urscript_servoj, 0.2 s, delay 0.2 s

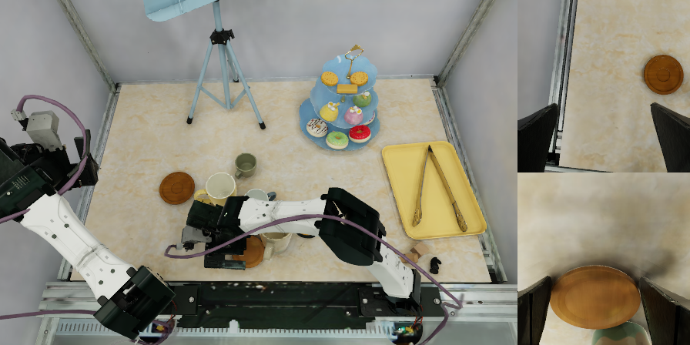R joints 73 124 95 -49 -2 -18, 126 111 15, 0 22 -98, 100 2 1, 81. L joints 49 62 79 -63 35 29, 228 446 292, 80 8 -59, 10 -100 1, 89. Camera -160 12 950, 49 4 -87, 1 -100 -4
servoj([1.2826, 2.1618, 1.6551, -0.8499, -0.0311, -0.3128]) # right
rq_move(24) # right
servoj([0.8637, 1.0744, 1.3827, -1.1063, 0.6162, 0.5075]) # left
rq_move(2) # left

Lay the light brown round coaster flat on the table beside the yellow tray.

servoj([1.2839, 2.2226, 1.8045, -0.9681, -0.0313, -0.3107]) # right
rq_move(140) # right
rq_move(0) # left
